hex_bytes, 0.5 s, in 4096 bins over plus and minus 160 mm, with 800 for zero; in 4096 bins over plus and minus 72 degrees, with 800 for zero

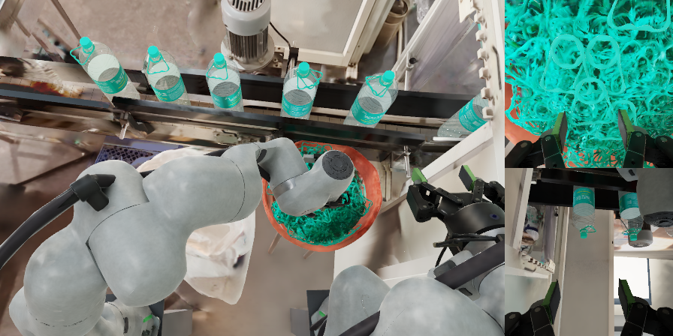R 322 556 201, 2 57 82, -100 7 -3, 72. L 187 1023 264, 0 100 0, 100 0 -2, 64. Camera 1084, 1 94 35, 100 -1 0

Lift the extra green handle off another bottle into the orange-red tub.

72C7ECCF47439884043A780F5484068018047FE38C
